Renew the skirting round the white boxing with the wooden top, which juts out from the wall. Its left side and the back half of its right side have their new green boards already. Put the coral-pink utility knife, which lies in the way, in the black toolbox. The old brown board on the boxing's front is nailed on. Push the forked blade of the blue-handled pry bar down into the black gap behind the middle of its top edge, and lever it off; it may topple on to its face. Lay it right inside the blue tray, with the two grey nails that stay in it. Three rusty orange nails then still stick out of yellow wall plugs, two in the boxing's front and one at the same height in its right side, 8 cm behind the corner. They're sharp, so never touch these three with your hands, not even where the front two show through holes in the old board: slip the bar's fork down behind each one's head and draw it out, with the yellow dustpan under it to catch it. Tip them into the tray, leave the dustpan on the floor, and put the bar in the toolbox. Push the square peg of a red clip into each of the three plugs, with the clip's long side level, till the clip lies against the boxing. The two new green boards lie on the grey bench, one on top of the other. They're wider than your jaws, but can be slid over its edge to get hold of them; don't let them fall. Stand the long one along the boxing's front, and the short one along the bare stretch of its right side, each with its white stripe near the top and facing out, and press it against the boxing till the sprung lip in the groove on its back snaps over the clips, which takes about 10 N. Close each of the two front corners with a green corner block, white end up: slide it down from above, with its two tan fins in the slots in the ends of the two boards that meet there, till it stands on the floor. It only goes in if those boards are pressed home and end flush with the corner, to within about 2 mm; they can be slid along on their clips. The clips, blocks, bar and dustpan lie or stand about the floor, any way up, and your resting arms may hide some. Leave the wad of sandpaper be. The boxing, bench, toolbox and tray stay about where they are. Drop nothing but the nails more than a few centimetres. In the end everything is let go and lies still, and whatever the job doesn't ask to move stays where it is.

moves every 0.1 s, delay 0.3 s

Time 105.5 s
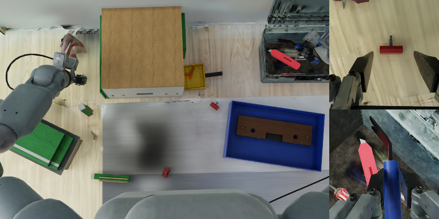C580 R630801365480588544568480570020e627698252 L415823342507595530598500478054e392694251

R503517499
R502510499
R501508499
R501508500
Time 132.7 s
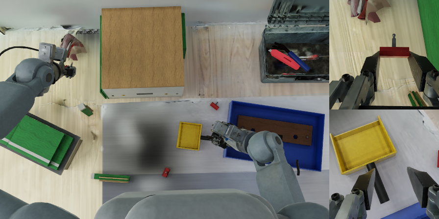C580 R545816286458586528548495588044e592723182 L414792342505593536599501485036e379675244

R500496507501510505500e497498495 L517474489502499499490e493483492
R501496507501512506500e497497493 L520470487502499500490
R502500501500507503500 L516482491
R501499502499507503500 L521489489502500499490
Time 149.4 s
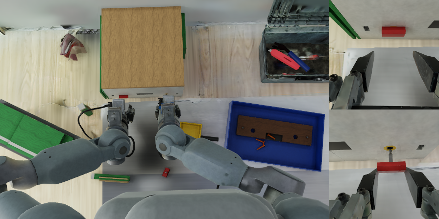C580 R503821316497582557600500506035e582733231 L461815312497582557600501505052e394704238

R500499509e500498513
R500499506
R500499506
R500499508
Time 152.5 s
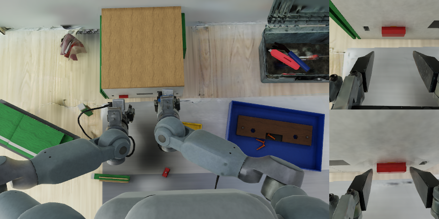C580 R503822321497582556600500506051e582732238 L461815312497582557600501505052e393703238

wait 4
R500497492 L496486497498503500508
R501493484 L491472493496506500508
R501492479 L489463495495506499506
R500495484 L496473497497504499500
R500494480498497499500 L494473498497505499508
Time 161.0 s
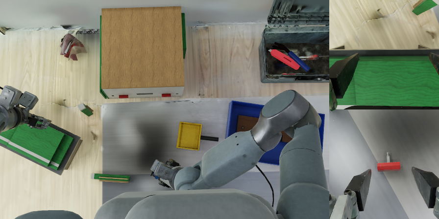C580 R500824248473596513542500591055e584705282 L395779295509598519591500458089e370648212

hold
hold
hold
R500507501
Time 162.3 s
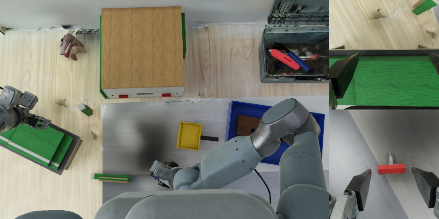C580 R499831248473596513542500591055e585710277 L395779295509598519591500458089e370648212

R501502499499501500460
R501501500500500500460
R501501500500500500465
R501501500500500500465
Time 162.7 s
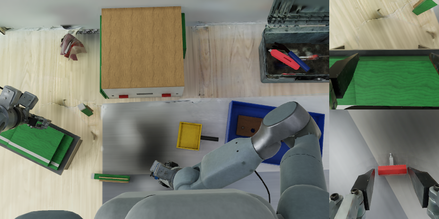C580 R499832248473595513542500591040e586711275 L395779295509598519591500458089e370648212

R501501500500500500465
R501499500
R501497500
R501497500
R499498500
hold
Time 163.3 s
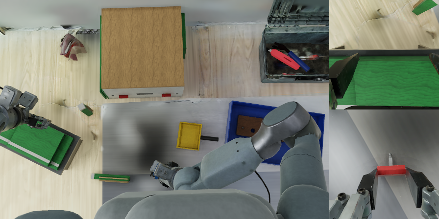C580 R499832248473595513542500591036e586711275 L395779295509598519591500458089e370648212

hold
R507485515500498501490
R515472529501495502490
R517477538502495503490
R515487533501495504490
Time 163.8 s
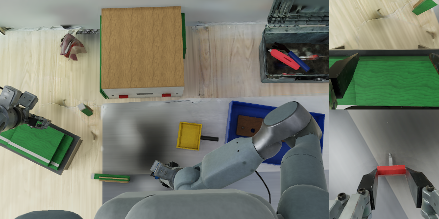C580 R499831248472595512541501591036e588709276 L395779295509598519591500458089e370648212

R516492532500496503490e523476506
R513495525501497502490e518484502
R511495526501497502490
R512496530500496503490
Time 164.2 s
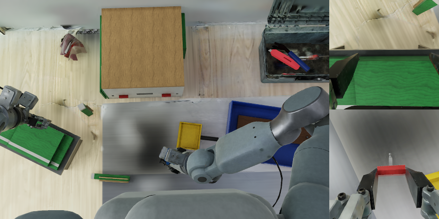C580 R506824261467594510535502594036e596698282 L395779295509598519591500458089e370648212

R518497538502497503490
R514498529502498501490e513487500
R513498526501497501490
R512496530500496503490
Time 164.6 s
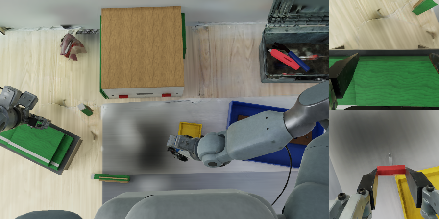C580 R511822272463592509530503595036e603690284 L395779295509598519591500458089e370648212

R517497539502496503490
R514499529502498502490
R514499527501497501490e509493498
R514498529500496502490
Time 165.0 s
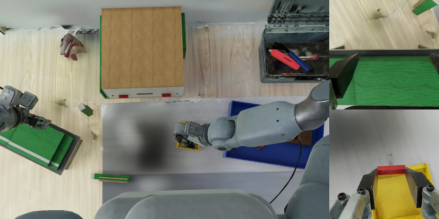C580 R516820283459591507524503597036e607684285 L395779295509598519591500458089e370648212

R516497540502497503490
R512497530502497502490
R514498528501497502490
R514498530501496503490
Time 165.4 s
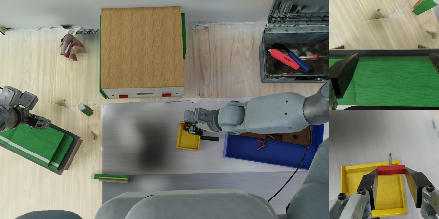C580 R521820294456590505519504598036e610680285 L395779295509598519591500458089e370648212

R519499539502497502490
R515499528e504500497
R513499528501497501490e503503497
R511498531500496503490
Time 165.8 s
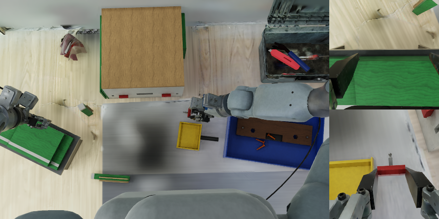C580 R526819305452587504513503599036e611678285 L395779295509598519591500458089e370648212

R514498539502496503490
R510499530502497502490
R507500530501497502490
R504500534501496503490
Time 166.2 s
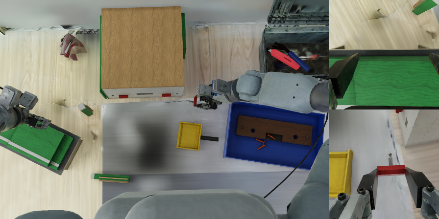C580 R532818317449586501508503600036e610678285 L395779295509598519591500458089e370648212

R505501539502497502490
R506502530501498501490e488514501
R499503523501498501490e487515500
R494503520501499502490
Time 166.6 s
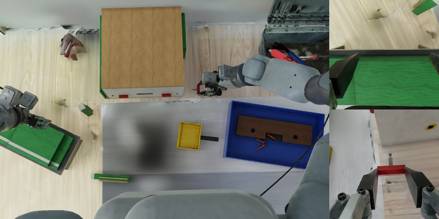C580 R534818329445584499502502600036e606681287 L395779295509598519591500458089e370648212

R492502518501498502490
R495502515
R497502512
R496501509500499501490
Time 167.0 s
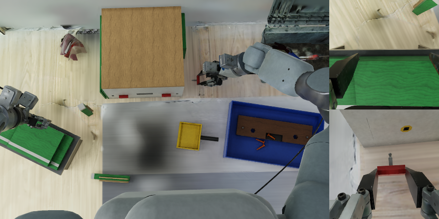C580 R534819338444583498499502600036e600686288 L395779295509598519591500458089e370648212

R496501507
R496501508
R496501506500499501490
R495501506
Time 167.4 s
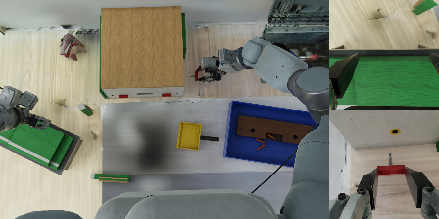C580 R533820342443582497498501600036e595689289 L395779295509598519591500458089e370648212

R497501506
R498500503
R498500501
R498500500
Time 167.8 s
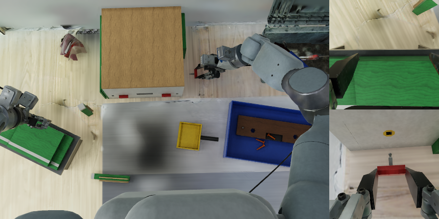C580 R532820344443582497497501600036e592691289 L395779295509598519591500458089e370648212

R497499500
R497499500
R497499500
R498499500
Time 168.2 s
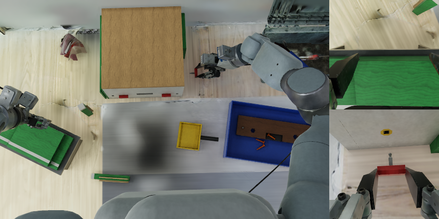C580 R532821345443582497497501600036e591691289 L395779295509598519591500458089e370648212

hold
hold
hold
R494499499
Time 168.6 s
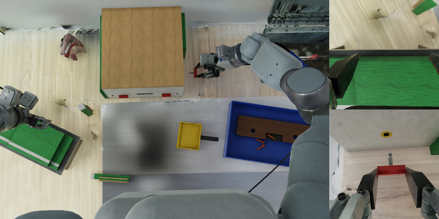C580 R532820345443582497497501600036e591691289 L395779295509598519591500458090e370648212

R489499498501500501490
R486499498
R486499497
R488499499
R489499499
R491500500
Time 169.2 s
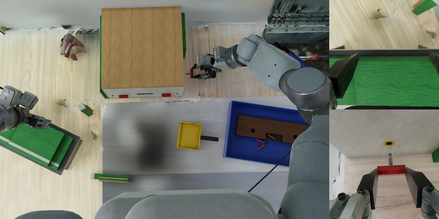C580 R527820344442581498497501600036e591691290 L395779295509598519591500458090e370648212

R491500501
R489500501
R488500500
R489499500
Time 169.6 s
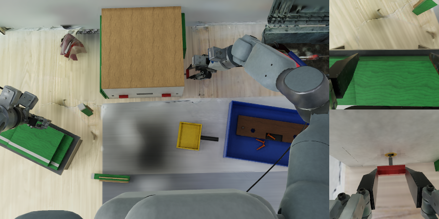C580 R524820343442581497497501600036e589691290 L395779295509598519591500458090e370648212

R493499500
R492499500
R489499500
R487499500
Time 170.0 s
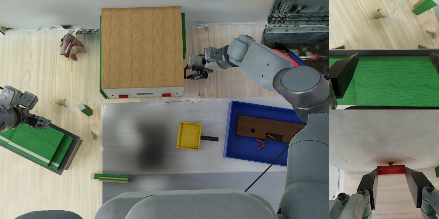C580 R521820343442582498497501600036e588691291 L395779295509598519591500458090e370648212

R487499500e498505498
R488499500e499505497
R488498500
R488499500
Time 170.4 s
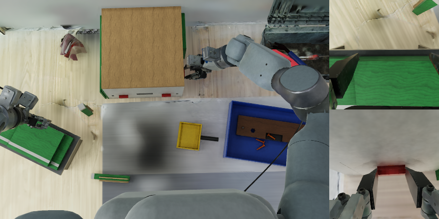C580 R520820344443582497496501600036e587691291 L395778295509598519591500458090e370648212

R489499500
R489499500
R489499500
R489499500
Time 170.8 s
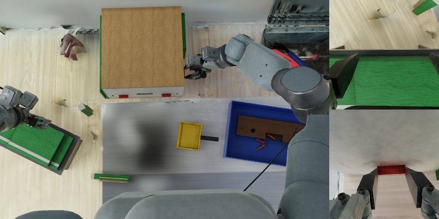C580 R519820344443582497496501600036e588692290 L395778295509598519591500458090e370648212

R489499500
R489499500
R489499500
R489499500
R489499500
R489499500
R489499500
R491499500
R494499500500500501490
R496500500
R498500500
R498500500
R498500500500500500518
R498500500500500500518
R498500500500500500515
R499500500500500500506
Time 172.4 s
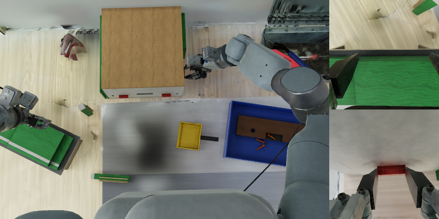C580 R519820344443582497496501600036e588692290 L395778295509598519591500458090e370648212

hold
hold
hold
hold
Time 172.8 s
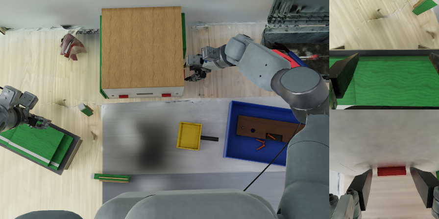C580 R519820343443582497496501600052e587692290 L395778295509598519591500458090e370648213

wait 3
L500515500
L499530500
L499538497
L495536492
L493533488
L490521482
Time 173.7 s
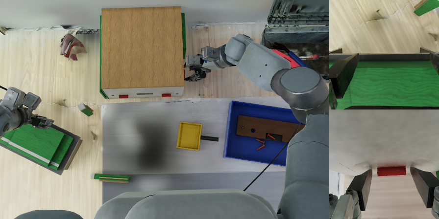C580 R519820343443582497496501600052e587692290 L396785296510598519590500457090e370652215

L490508480
L488502478
L489503476
L490504475
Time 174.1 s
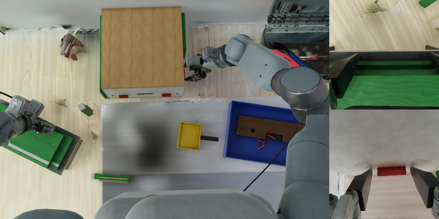C580 R519820343443582497496501600052e587692290 L394795292510598520590500457090e370655217

L491504474
L494495481
L497486487
L497489489
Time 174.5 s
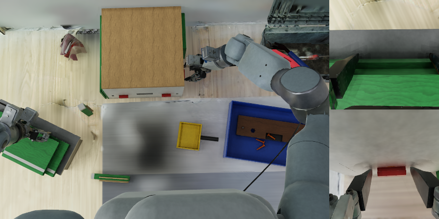C580 R519820343443582497496501600052e587692290 L390795286509597520591500458090e370651214

L496496490
L497501490
L498502491
L498502491
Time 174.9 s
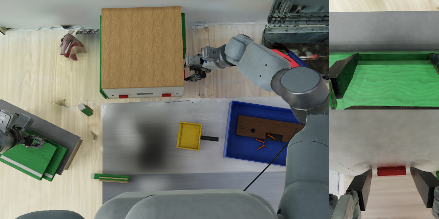C580 R519820343443582497496501600052e587692290 L388791281509598519591500458090e370646211

L498501491
L497502490
L497502490
L497502490
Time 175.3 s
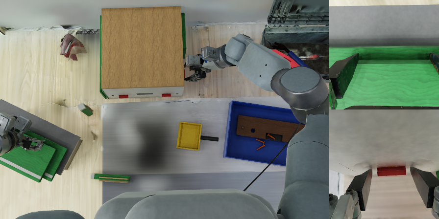C580 R519820343443582497496501600052e587692290 L387791279509598520591500458090e370645211

L498502491
L499502494
L500501496
L500501496
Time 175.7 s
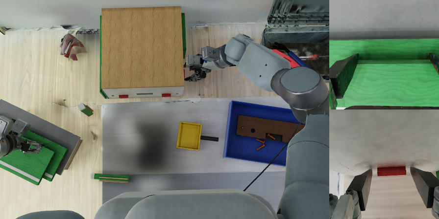C580 R519820343443582497496501600052e587692290 L386791277509598519591500458090e370643210

L500501496
L500502497
L500501497
L500501498
hold
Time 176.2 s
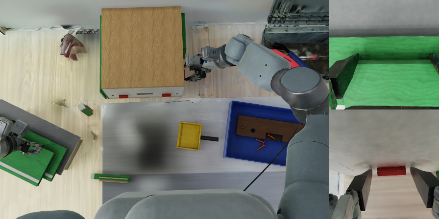C580 R519820343443582497496501600052e587692290 L386791276509598519591500458090e370643210

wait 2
Le500495505
Le500491512
Le501487518
L499499502e502484526
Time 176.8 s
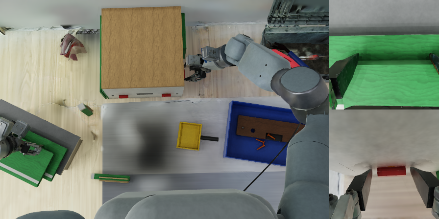C580 R519820343443582497496501600052e587692290 L386791275509598519590500457090e370643210

L501499505e503481534
L502498508e505479543
L505499509e508478551
L508501510e510479557
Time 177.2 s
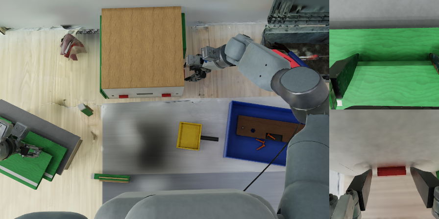C580 R519820343443582497496501600052e587692290 L385792273509598517591499458090e371639215

L511503510e513483560
L513504510e515487560
L514505509e516492555
L514506507e514498544
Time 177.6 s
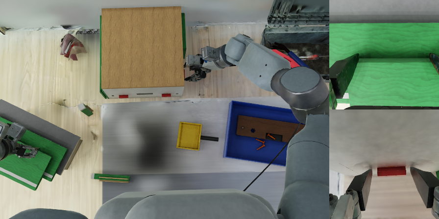C580 R519820343443582497496501600052e587692290 L382790273507598518591501459090e373632226

L514506506e514501539
L516506509
L516507507
L517507508502500497500
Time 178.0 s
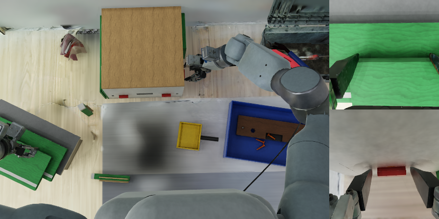C580 R519820343443582497496501600052e587692290 L382790273507598518591501458090e378627243

L514503510502500498500
L509502507
L505501504
L503500502
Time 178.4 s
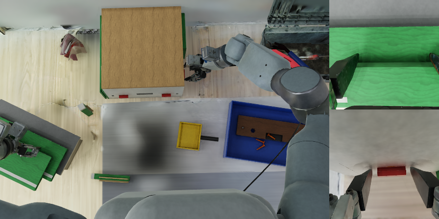C580 R519820343443582497496501600052e587692290 L384791274508598518591500458090e379627247

L501500502
hold
hold
hold
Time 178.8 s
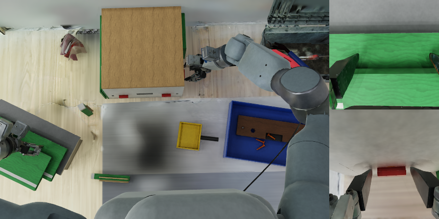C580 R519820343443582497496501600052e587692290 L385791275509598519591500458090e380627248

hold
R508497500 L501485500501499499500
R515495501 L501470500501498498500
R521493501 L501464498501497498500
R532489501 L500477493503494496495
R538484500500500498505 L501490486504490493495
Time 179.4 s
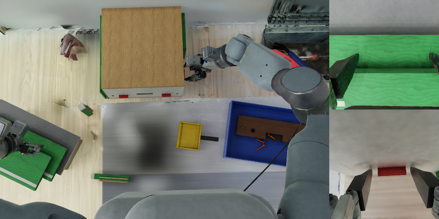C580 R519819343442582497496501600052e589691290 L386788276510598520591499459090e380625248

R539482500 L499497482503489493500
R538484498500501497512 L499497484504489493495
R539487497500501497510e530487490 L499497485504489493500
R541488497500500497507e528490488 L498498483504490493500
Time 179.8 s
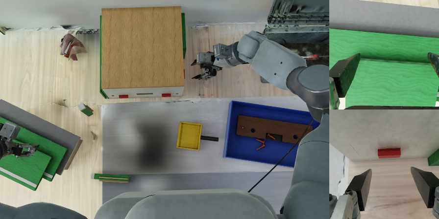C580 R529814344442582497496500600055e597686289 L386779273514596526595494468086e382617245

R525492499 L498499490502494496500
R525492499500501498505 L497499489502493497495
R533490498 L499497489504491495495
R544488499500501497500 L499498482503490493500
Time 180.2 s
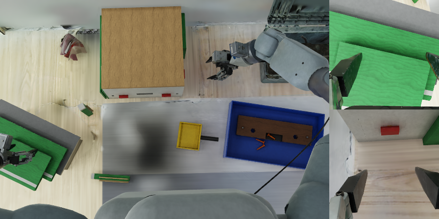C580 R543808344445583498496500600065e607681286 L386778268519592534597486481082e379618239

R530494498 L499499489502494495500
R513498498 L497498488504491495500
R505501497 L498496484506486491500
R507502498 L498498474505485490492
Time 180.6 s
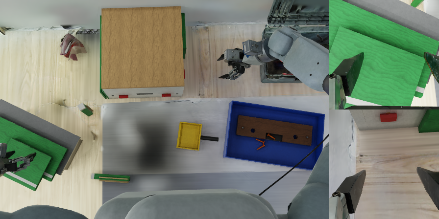C580 R553804344446584499497499600069e613677284 L386777264522589541598480492078e378620235

R507502498 L496497477506485491492
R507502498 L497497477506484490491e492515476
R506501499 L498497477506484489494e492516476
R505501500 L497497478506484490493
